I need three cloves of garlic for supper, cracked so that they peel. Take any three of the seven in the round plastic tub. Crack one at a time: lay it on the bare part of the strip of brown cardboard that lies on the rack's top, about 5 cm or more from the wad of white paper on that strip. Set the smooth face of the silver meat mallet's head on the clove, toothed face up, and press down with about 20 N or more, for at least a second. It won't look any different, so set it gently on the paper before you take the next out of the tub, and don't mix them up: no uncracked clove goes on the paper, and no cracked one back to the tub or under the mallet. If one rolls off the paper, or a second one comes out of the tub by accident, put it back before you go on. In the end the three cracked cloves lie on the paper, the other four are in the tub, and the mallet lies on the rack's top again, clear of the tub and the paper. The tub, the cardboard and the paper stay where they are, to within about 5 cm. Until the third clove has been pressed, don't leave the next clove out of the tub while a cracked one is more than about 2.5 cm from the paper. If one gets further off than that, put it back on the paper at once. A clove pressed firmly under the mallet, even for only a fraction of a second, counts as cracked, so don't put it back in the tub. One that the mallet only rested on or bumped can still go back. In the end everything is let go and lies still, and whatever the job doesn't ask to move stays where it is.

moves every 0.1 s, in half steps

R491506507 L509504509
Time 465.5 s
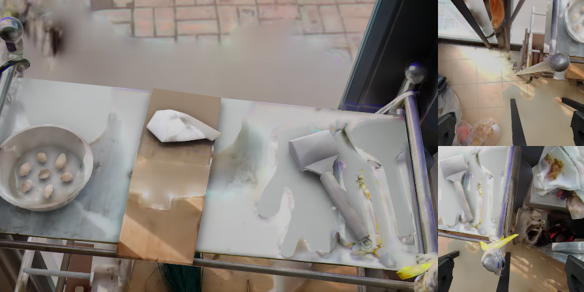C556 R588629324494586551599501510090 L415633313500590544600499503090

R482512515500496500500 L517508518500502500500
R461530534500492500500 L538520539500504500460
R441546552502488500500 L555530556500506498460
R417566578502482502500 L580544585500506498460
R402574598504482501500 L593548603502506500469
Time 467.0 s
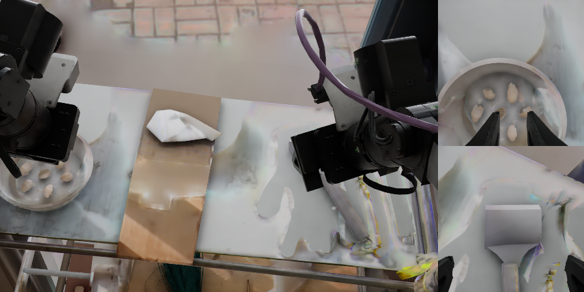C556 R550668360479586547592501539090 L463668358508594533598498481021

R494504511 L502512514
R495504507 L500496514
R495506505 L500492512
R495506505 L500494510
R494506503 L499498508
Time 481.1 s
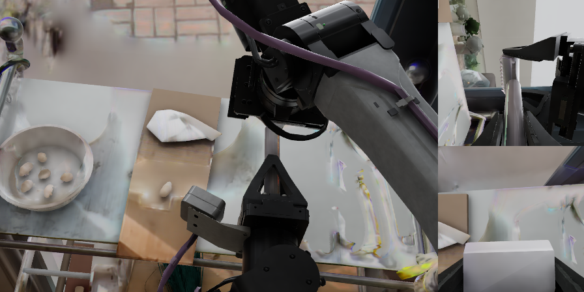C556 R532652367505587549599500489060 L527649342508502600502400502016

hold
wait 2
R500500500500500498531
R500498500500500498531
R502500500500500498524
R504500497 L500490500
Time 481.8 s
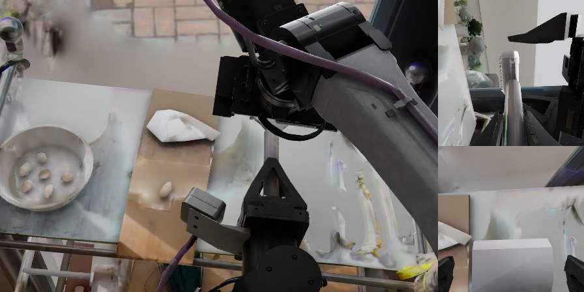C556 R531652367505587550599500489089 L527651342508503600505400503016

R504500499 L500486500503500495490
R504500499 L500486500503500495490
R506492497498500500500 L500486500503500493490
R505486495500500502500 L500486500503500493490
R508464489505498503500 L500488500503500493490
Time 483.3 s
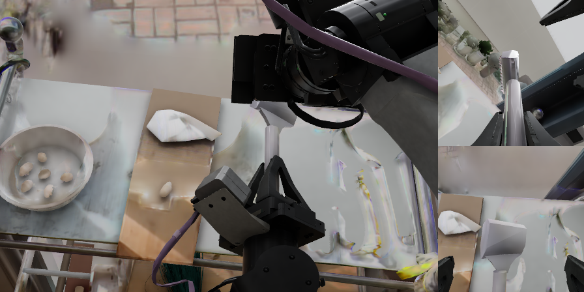C556 R533634361498582557600501501089 L528649342507502600567426497015

R487512496494496503500 L500500500514500722490
R489512496494496503500 L500500500516500736490
R492510499 L500500500517500750490
R496508501 L500500500518500762490
R498508502 L500500500518500772490
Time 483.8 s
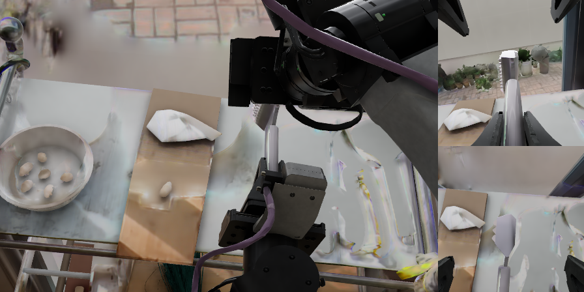C556 R532634360496583555600503503089 L530649342506502600596526494015

R498506502 L500500500518500760490
R501506504 L500500500517500750490
R501506504 L500500500515500712490
R500506502 L500500500511500676490
R500506502 L500500500507500624490
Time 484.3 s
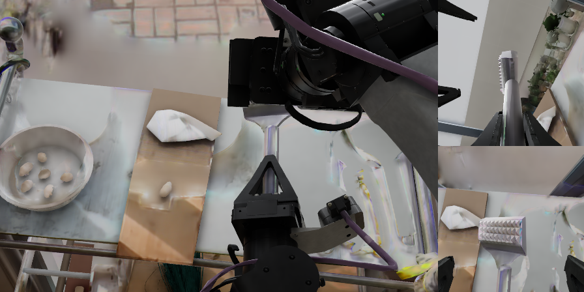C556 R531635360495583555600503503089 L530652342505501600522598498015

R500504502 L500500500503500574490
L500500500502500538490
L500500500501500520490
L500500500500500510490
hold
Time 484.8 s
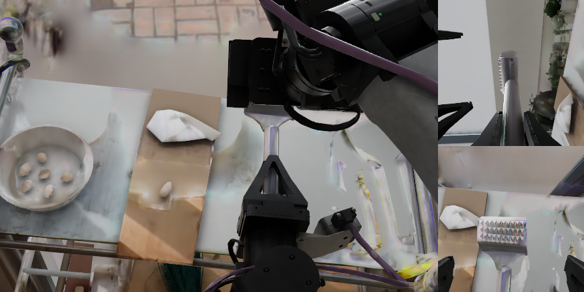C556 R531635360496584555600503503089 L530652342505501600497600499015

hold
hold
hold
hold
hold
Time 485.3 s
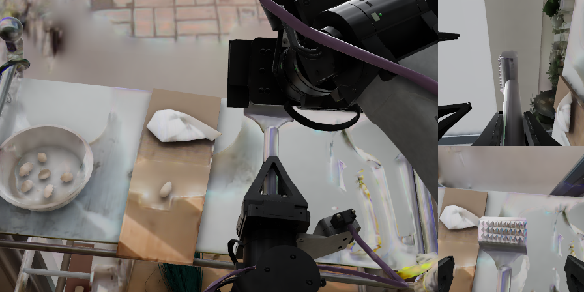C556 R531635360496584555600503503089 L530653342505501600496600499015

hold
L500496500
R499506508502500500500 L500496500
R495512517504500501500 L500496500
R489532532 L500496500
R484554543 L500496500
R488564538498502498500
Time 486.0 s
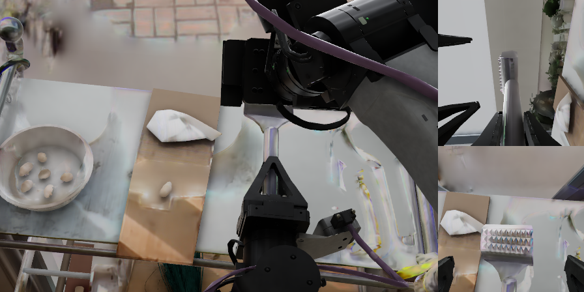C556 R529639364495583555600504504089 L530653342505502600496600499015

R490564530495502495500 L500496500
R495550519493500495500
R498538512495500497500
R502532510495502497500 L500496500
R501532508
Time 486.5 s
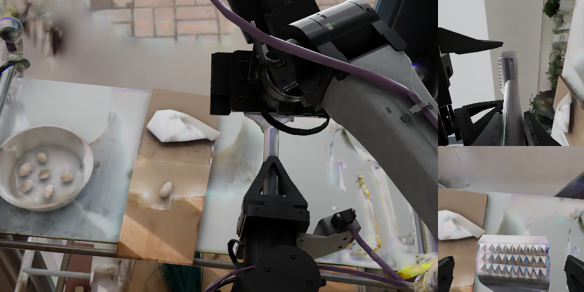C556 R528647366497585552600502503089 L530653342505502600497600499015

R503526506
R505522505
R505514503
R505512503
R505512503
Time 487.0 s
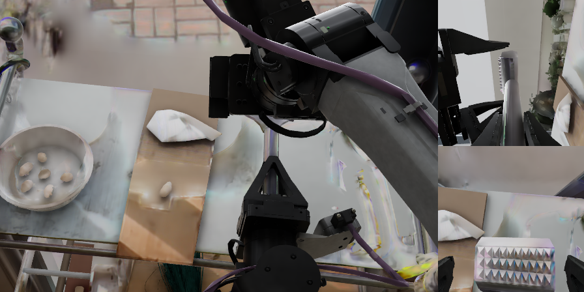C556 R528649367497585552600501503089 L530653342505501600497600499015

R505512503
R504510501
R504508501
R502504502
hold
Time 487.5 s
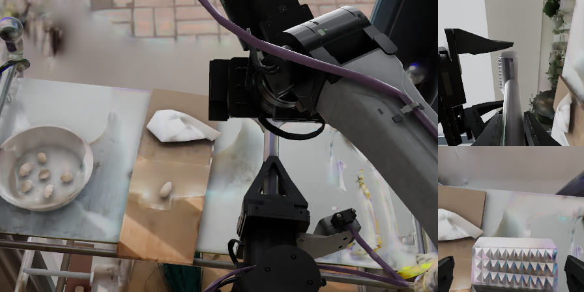C556 R528650367498586551600501503089 L530653342505501600497600499015

hold
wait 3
R502498500500500500460
R502498500500500500460
R502498502500500500469
R498498500498498500481
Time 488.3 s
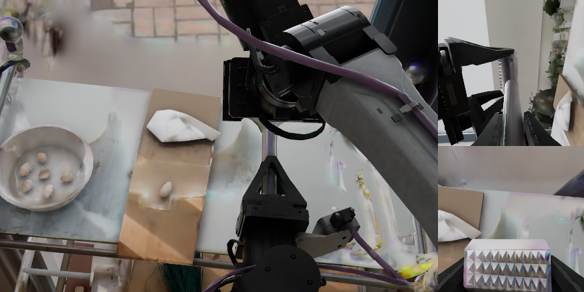C556 R528650367499586552600500503060 L529653342504501600497600499015

R498498500498498500481
R498498500498500500481
L502498498500502500540
L502498498500502500540
L502500498500502500540
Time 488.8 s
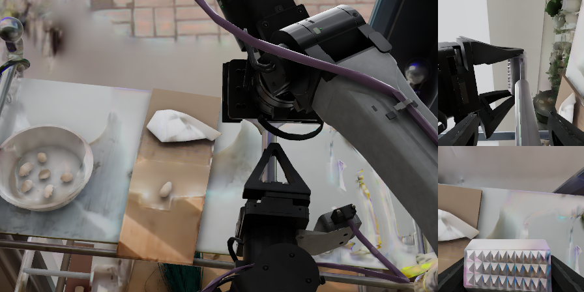C556 R528652367500587549600499503060 L529650342504500600500600500055

R498488498 L502510498499502504515
R498482500505498503490 L502520500497500507510
R498482500505500503490 L500524500497500509500
R498482500505500503490 L500522500497500509500
R498482500505500503490 L500522500497500509500
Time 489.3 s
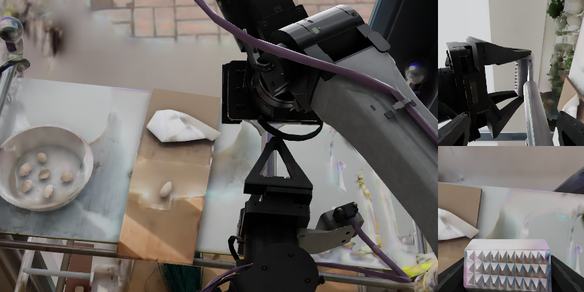C556 R528652367500587549600499503060 L530649342505499600501600501067

R498484500 L500522500497500509500
R500486500 L498522486497500507500
R500488500 L498522474497500507500
R500488500 L490520437497500507500
R500488500 L482508410
